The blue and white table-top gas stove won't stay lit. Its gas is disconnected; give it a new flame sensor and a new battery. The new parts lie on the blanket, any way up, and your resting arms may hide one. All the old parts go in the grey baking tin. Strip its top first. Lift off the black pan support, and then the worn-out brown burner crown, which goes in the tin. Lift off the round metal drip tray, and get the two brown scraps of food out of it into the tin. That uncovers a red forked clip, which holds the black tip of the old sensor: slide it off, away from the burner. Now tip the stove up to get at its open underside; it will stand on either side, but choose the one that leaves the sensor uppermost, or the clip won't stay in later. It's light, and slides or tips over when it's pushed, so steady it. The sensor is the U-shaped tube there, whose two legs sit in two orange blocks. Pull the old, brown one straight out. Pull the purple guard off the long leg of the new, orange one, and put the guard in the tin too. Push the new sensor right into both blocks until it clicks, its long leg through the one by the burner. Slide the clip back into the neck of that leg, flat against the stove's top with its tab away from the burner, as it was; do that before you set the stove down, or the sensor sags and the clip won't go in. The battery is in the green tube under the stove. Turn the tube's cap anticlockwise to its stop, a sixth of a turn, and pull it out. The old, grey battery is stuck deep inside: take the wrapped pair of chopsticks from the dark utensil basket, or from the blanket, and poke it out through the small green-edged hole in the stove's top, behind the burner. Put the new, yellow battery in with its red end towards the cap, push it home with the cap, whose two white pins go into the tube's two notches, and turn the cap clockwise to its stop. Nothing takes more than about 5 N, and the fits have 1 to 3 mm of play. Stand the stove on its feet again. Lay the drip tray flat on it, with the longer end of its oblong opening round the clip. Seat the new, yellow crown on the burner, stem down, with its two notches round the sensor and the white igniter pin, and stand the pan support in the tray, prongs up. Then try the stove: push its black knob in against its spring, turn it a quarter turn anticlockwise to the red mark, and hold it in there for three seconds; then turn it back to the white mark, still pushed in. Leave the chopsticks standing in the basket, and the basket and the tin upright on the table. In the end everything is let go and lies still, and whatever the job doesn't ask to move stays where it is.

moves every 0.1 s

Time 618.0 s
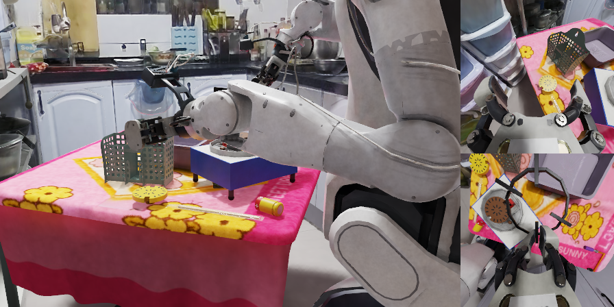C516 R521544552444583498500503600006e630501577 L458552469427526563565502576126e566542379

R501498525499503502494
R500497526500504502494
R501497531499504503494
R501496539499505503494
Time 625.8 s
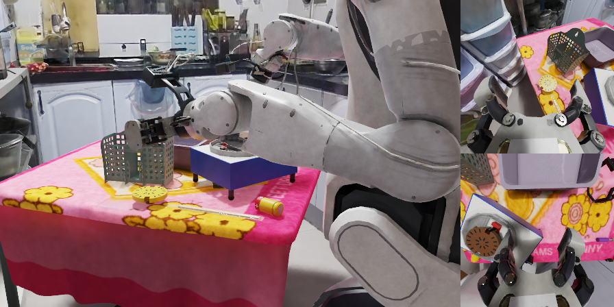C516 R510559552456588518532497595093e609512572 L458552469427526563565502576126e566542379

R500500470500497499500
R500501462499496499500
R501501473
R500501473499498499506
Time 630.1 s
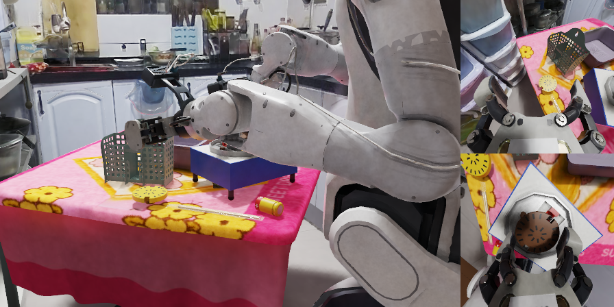C516 R507568516457590510522500597085e593522561 L458552469427526563565502576126e566542379

R501501502501501500460
R501501501501500500460
R501502501500500499460
R501502501500500499460
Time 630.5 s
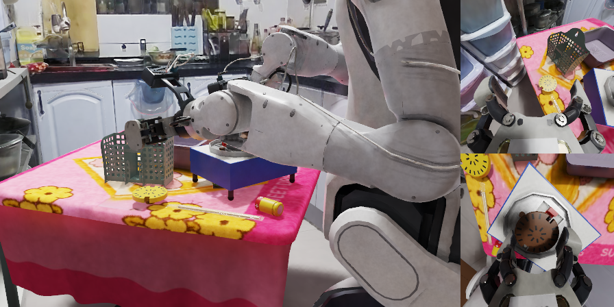C516 R507568516457590510522499597084e592522561 L458552469427526563565502576126e566542379

R501502501
R501501501
R501501501
R501502501
R501502501
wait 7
R500487501
R500473501
R494464506
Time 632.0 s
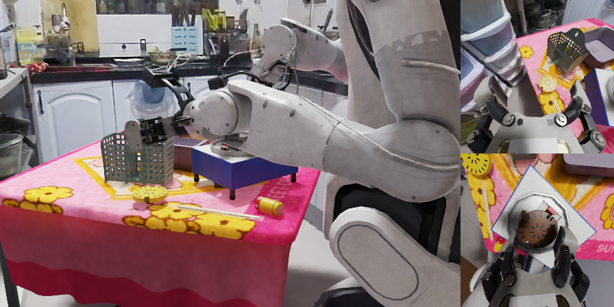C516 R507563517459591510522499597063e591519562 L458552469427526563565502576126e566542379

R489464512501501503460
R485479523502501504460
R482494530502501504460
R500500500500500500474
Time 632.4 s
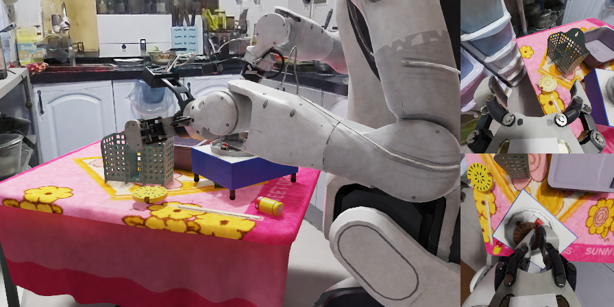C516 R503557524456589512523498597004e591515565 L458552469427526563565502576126e566542379

R500500500500500500493
R496498501
R496498506
R499498500
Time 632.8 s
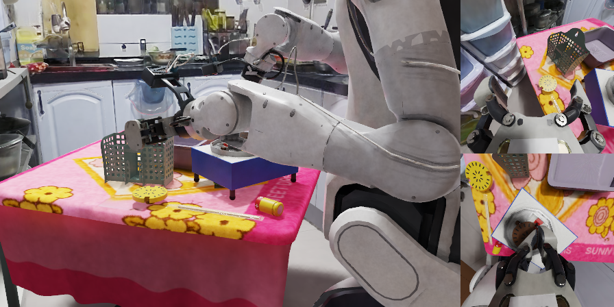C516 R503557525456589512522498597000e592515565 L458552469427526563565502576126e566542379

R499498500
R505500494500494501534
R510503489500488502534
R512504488499488501540
R511503490499490501540e511495508
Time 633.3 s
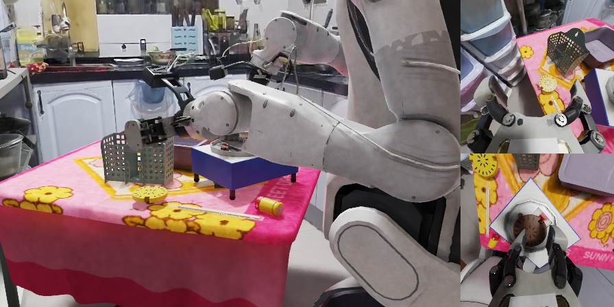C516 R506559521454589505508499600046e596516566 L458552469427526563565502576126e566542379

R508501492500492502529e508491508
R505500497501495501513
R504500496501496501537
R504500496500496501535
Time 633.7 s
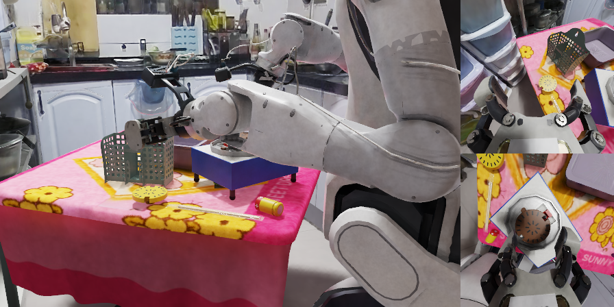C516 R509560519453588502501498600088e598514568 L458552469427526563565502576126e566542379

R505501495500495501523
R504500495500495501506e503492505
R504500495500495501500e503490505
R503499498501495501500
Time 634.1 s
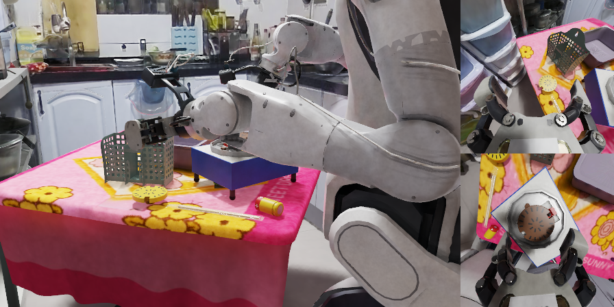C516 R511561517453588498494499600101e600513569 L458552469427526563565502576126e566542379

R502499498
R500498499
R500498499
R500498499
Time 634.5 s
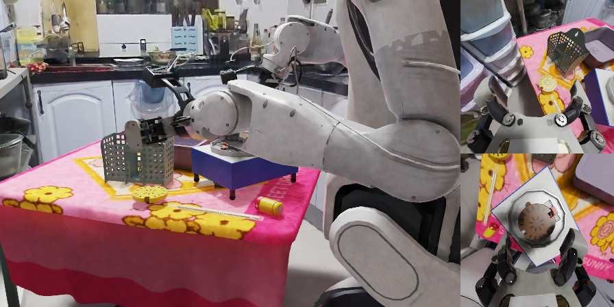C516 R511561517453588498492499600101e600513569 L458552469427526563565502576126e566542379

hold
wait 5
R496506500
R494511500
R495514499
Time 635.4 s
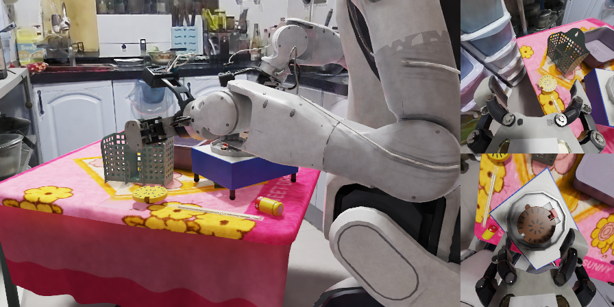C516 R510563517452588498492498600101e600514569 L458552469427526563565502576126e566542379

R498508498
R498507498500499499500
R497507499
R497508499
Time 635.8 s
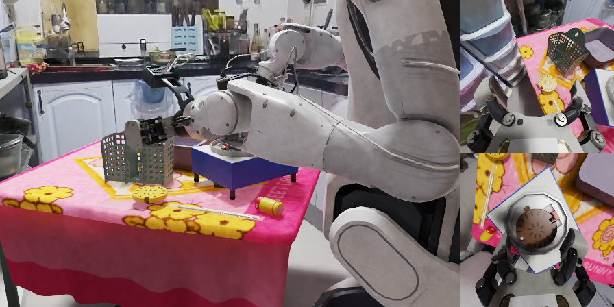C516 R509566517453588497492498600101e599514568 L458552469427526563565502576126e566542379

R497507499e496498500
R497507499e496497500
R497507500501499499500
R498505499
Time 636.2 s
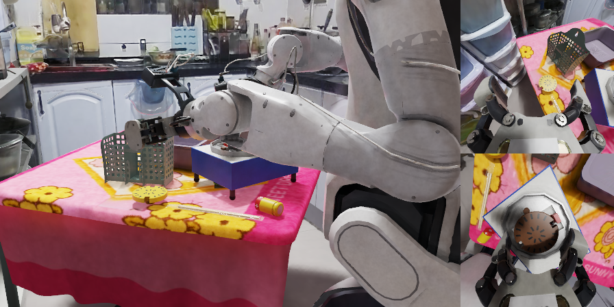C516 R507568517453588497491498600101e598514568 L458552469427526563565502576126e566542379

R499502499500499500460
R500500499500500500460
R501501499500500500460
R500501500500500500460
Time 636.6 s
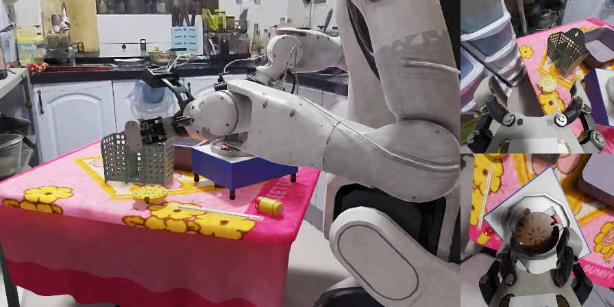C516 R507569517453588497491498600086e598514568 L458552469427526563565502576126e566542379

R500501500500500500460
R500501500500500500460
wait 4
R501494500
R501488500
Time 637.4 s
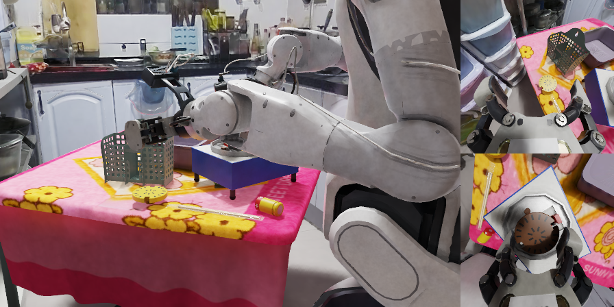C516 R508568517453588497491498600086e598514568 L458552469427526563565502576126e566542379

R500484500
R499483500
R496474504
R493466508500502501490
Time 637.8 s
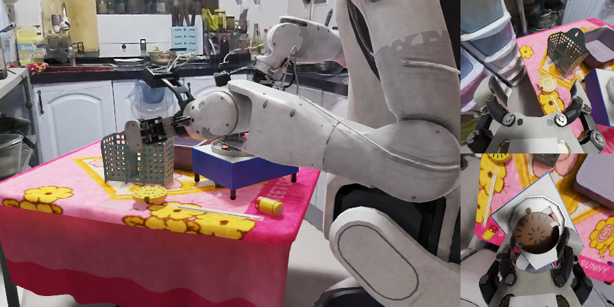C516 R507560518454589498491498600086e597511569 L458552469427526563565502576126e566542379

R484475520501504503490
R480490527502505504490
R479498532502507503490
R487498520501504502490e499493502
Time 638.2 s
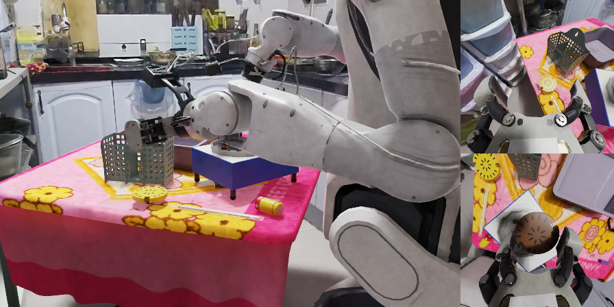C516 R501557527451587503498496600086e596508570 L458552469427526563565502576126e566542379

R486497520501504502490e499493502
R483499527502505502490
R479499531502506503490
R485498520501504503490
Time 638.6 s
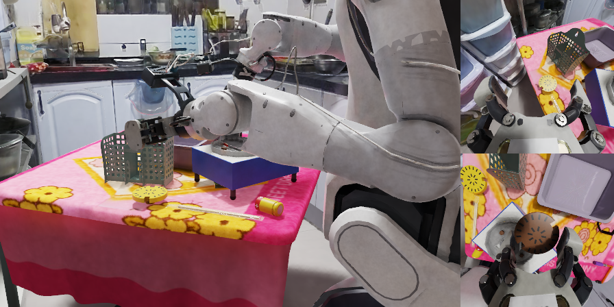C516 R494557538449585508505494600086e596507570 L458552469427526563565502576126e566542379

R485499520500504503490
R482501525500505503490
R480501531500506503490
R486500519500504502490
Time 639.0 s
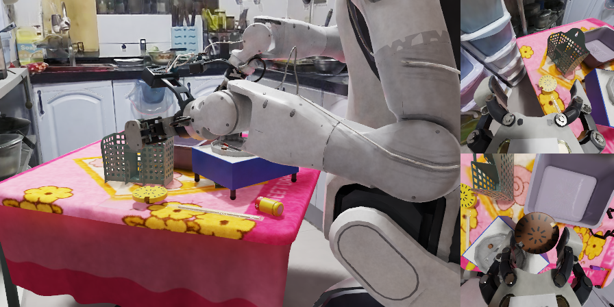C516 R488558548446583512512493599086e595508569 L458552469427526563565502576126e566542379

R486502519499504502490
R481503524498505503490
R480505531498506503490
R487503519499504502490
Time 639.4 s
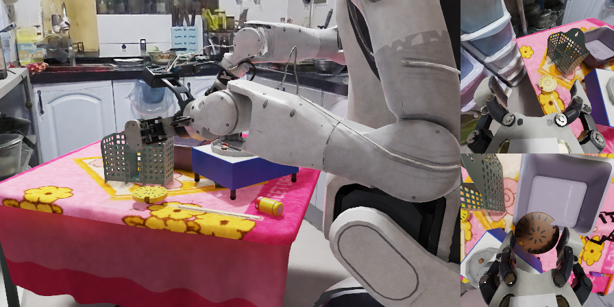C516 R481560558444582514518496598086e593509568 L458552469427526563565502576126e566542379

R487505519499504502490
R482507523498505504490
R481509530498506504490e491510491
R488506518498504502490
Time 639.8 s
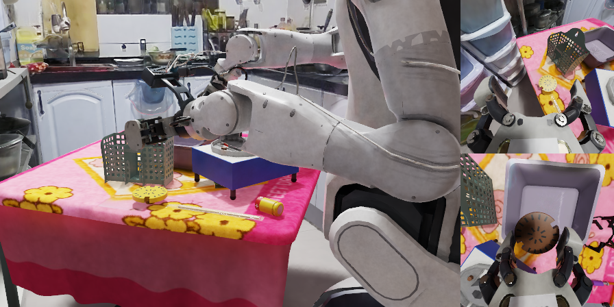C516 R475564568442580517525498597086e590511565 L458552469427526563565502576126e566542379

R489509516498504502490
R484514520500505503490
R484519526500506502490
R490512515500504501490
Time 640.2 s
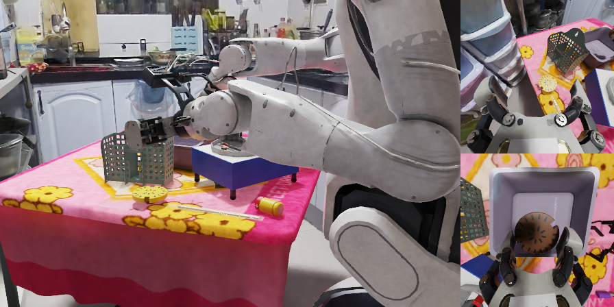C516 R470570576441578520531499595086e586514562 L458552469427526563565502576126e566542379

R491513515500504502490
R487518516501504503490
R490522518501505501490
R492517513500504501490
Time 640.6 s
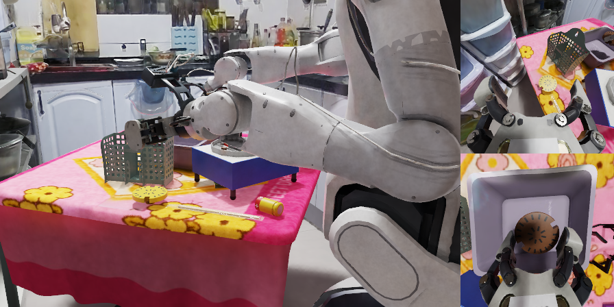C516 R466577583440576524536499593086e581516557 L458552469427526563565502576126e566542379

R494514508
R497513504
R498511501500501500490
R497508500
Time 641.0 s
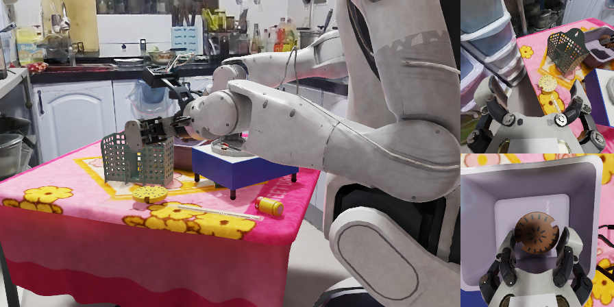C516 R465583585440576526538499592086e578517554 L458552469427526563565502576126e566542379

R497506499
R498506500
R498506501500501501490
R498505500
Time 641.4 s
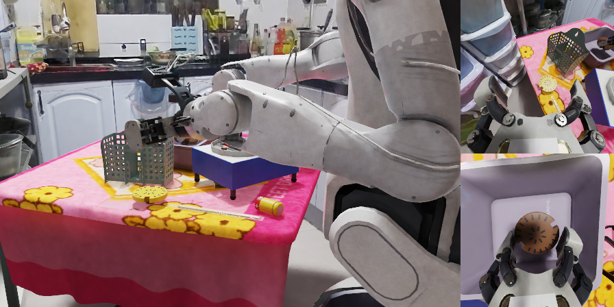C516 R465586585440576526539499592086e577517552 L458552469427526563565502576126e566542379

R498505499
R497502499
R498500499500500500514
R498498499500500500513
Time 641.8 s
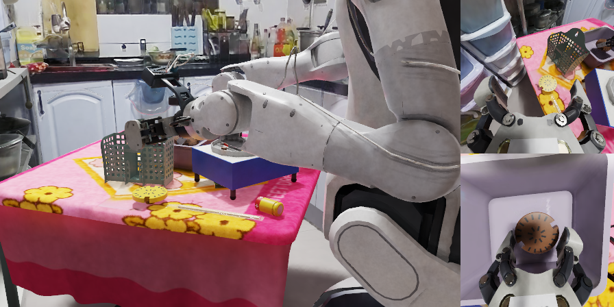C516 R465588585440576526539499592091e576518551 L458552469427526563565502576126e566542379

R498497499500500501511
R498497499
R498498499
R499498500
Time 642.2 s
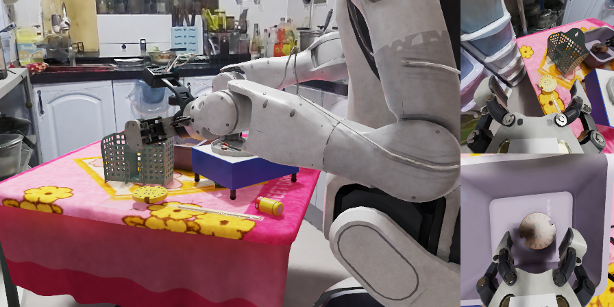C516 R465588585440575526539499592097e576518551 L458552469427526563565502576126e566542379

R499498500
R499498499
R499498500
R499498500
R499498500
R499498500
R499498500
R499498500
R499498500
hold
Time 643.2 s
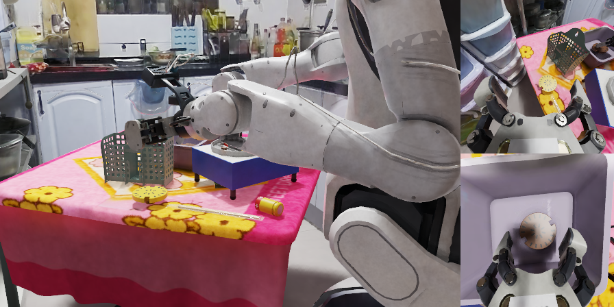C516 R465587585440575526539499592097e576517552 L458552469427526563565502576126e566542379

hold
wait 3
Re496486506
Re492473510
R502499506504498498500e489467508
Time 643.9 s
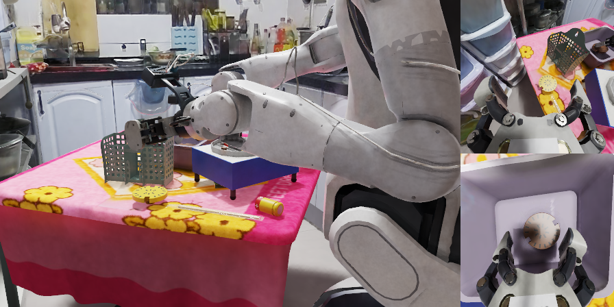C516 R464587583439576524540503592097e574511554 L458552469427526563565502576126e566542379

R502500507505498498500e486467502
R501499506505498498500e483467496
R502499506505498498500e481469490
R501498508505499499500e480473485
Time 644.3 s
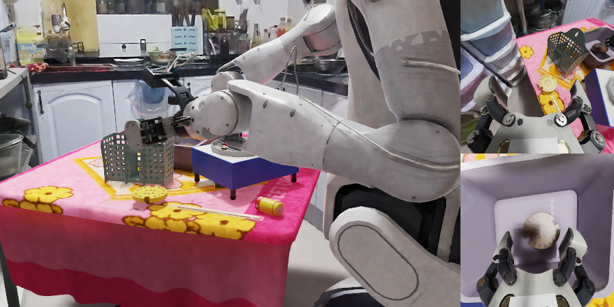C516 R464587583439576524540503591097e568499552 L458552469427526563565502576126e566542379

R502498507505498499500e480477480
R502498506505498498500e481483477
R502499507505498498500
R500499505504498499500
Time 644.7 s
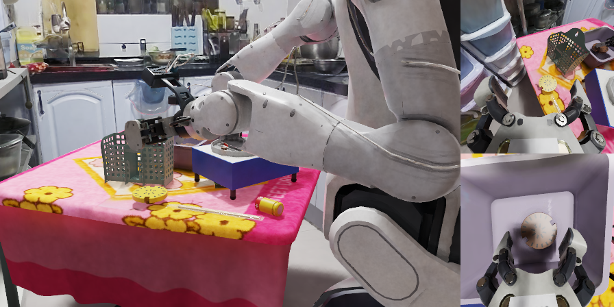C516 R465587585440576526539499592097e562493546 L458552469427526563565502576126e566542379

R500499502
hold
hold
hold
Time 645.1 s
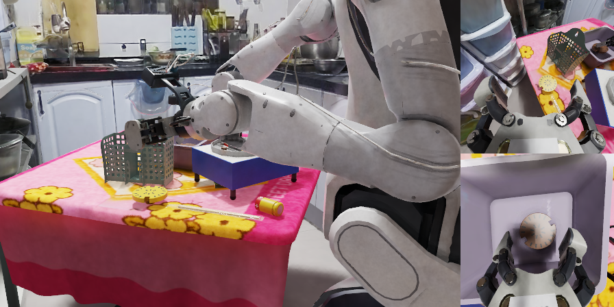C516 R465587585440575527539499592097e562491546 L458552469427526563565502576126e566542379

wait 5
R507484496
R515469493
R521460488498500497489
R524463480497500494489
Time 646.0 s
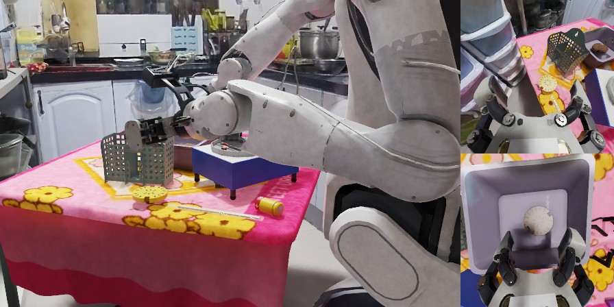C516 R471576581442578526539498592091e565475549 L458552469427526563565502576126e566542379

R526466473496500493476
R529469469496500492481
R527477470496500493477
R524485472496499494486
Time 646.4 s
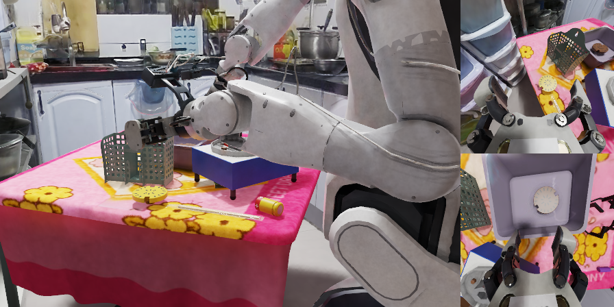C516 R482566569451584521539499592062e569458548 L458552469427526563565502576126e566542379

R522491476497500494492
R522494477497500494487
R523497473497499494488
R524499473497500494493
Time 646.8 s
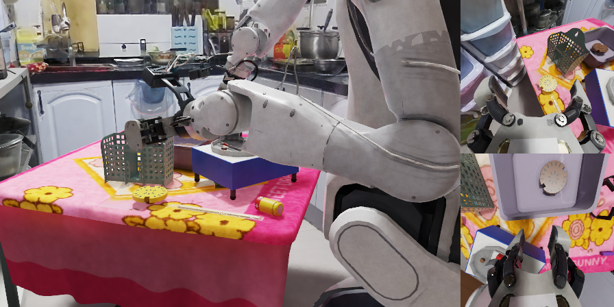C516 R492564560459589518539500592048e572450546 L458552469427526563565502576126e566542379

R524499472497500494488
R525499472497499494489
R524499472497499494493
R524500473497500494490
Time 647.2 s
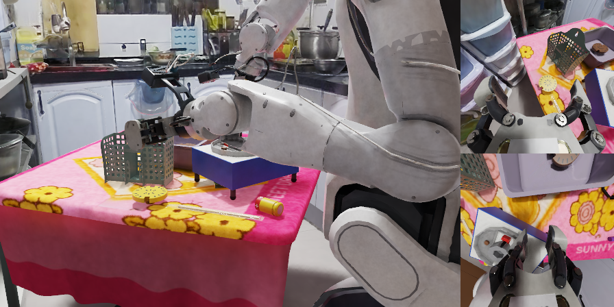C516 R502564549467593514539500592036e575445544 L458552469427526563565502576126e566542379

R524500472497499494491
R522500474497499495494
R513499484498499497500
R511499487499500497493
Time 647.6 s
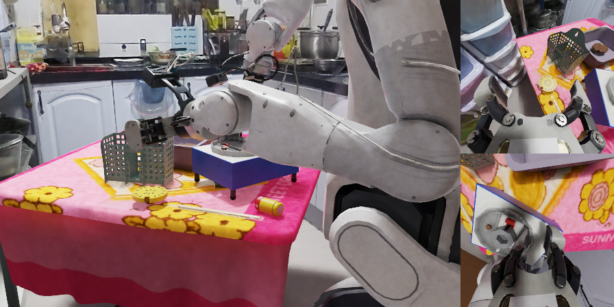C516 R510564541473596511539501592028e576443543 L458552469427526563565502576126e566542379

R512499487499500497493
R511500486499499497500
R509499489499500498500
R507499490499500498500
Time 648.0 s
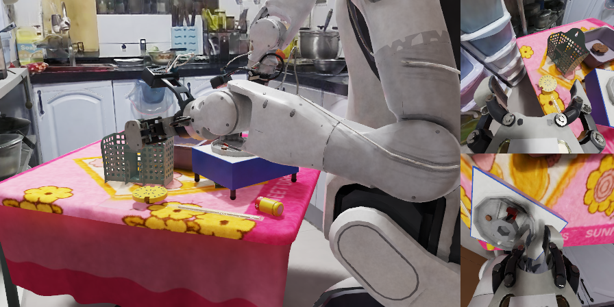C516 R514564536476597510539500592023e577441542 L458552469427526563565502576126e566542379

R505500493
R504500494499499499500
R504500494
R504499493499500499500
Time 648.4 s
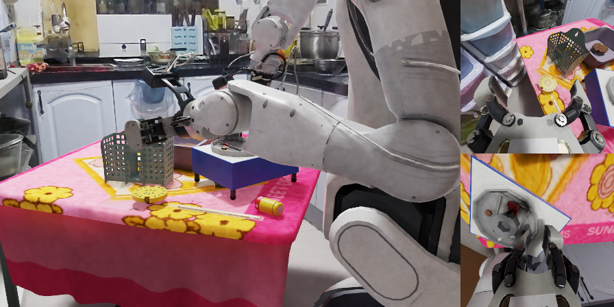C516 R516564534478597509539501592023e577441541 L458552469427526563565502576126e566542379

R505499493
R503499496
R501500498
hold
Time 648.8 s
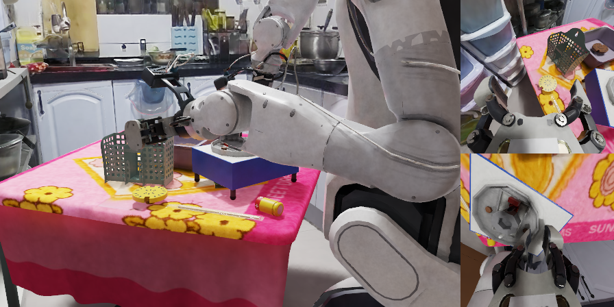C516 R517564533478597508539501592023e577441541 L458552469427526563565502576126e566542379

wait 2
R498507500500500499500
R497513501
R498514501
R499509501
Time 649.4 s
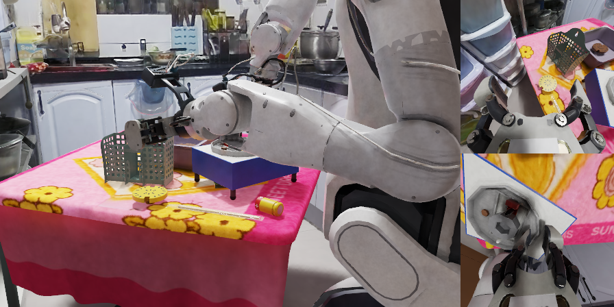C516 R516568533479597508539501592023e575443542 L458552469427526563565502576126e566542379

R499507501500499499500
R498507502
R499508502
R499507502
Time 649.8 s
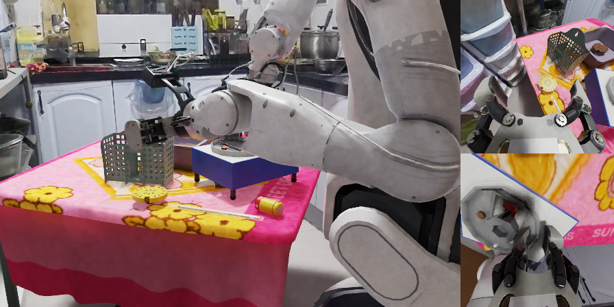C516 R516571533480598508538501592023e573445542 L458552469427526563565502576126e566542379

R498507502
R498507502501500499500
R499506501
R500503501500500499477
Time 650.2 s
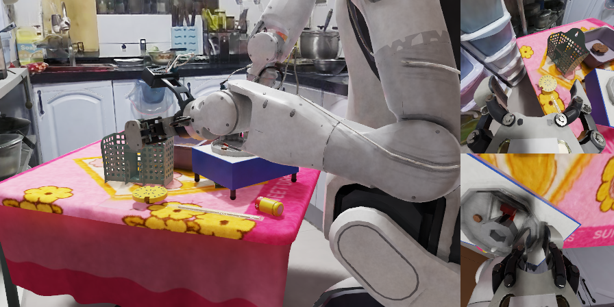C516 R515573533481598508538500592017e572447542 L458552469427526563565502576126e566542379

R500501501500500500477
R500500501500500500489
hold
hold
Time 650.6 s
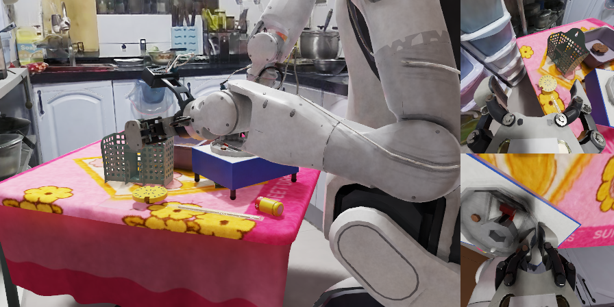C516 R515573533481598508538500592003e572447541 L458552469427526563565502576126e566542379

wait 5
R500489501
R500477501
R497470500
R497470499
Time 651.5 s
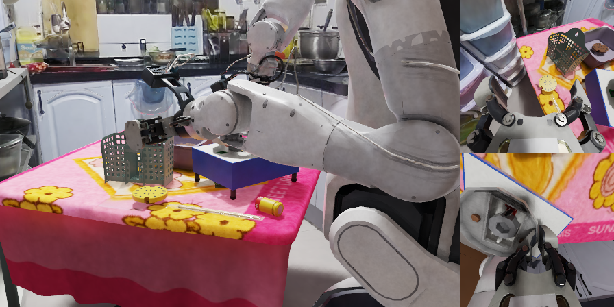C516 R516565534482598508538499592003e576442541 L458552469427526563565502576126e566542379

R499470505
R500470511
R502483523500499501498
R504497532
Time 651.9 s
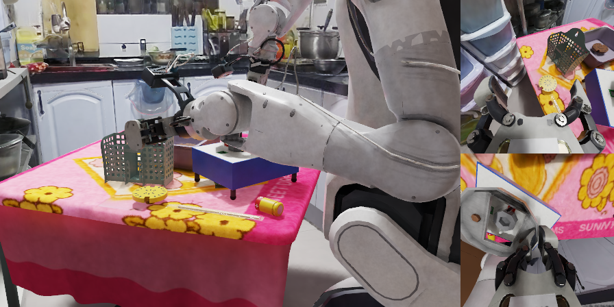C516 R517556540481598508537500593003e581437542 L458552469427526563565502576126e566542379

R506504537501500500498
R503502522
R503502522
R504503529499499500498
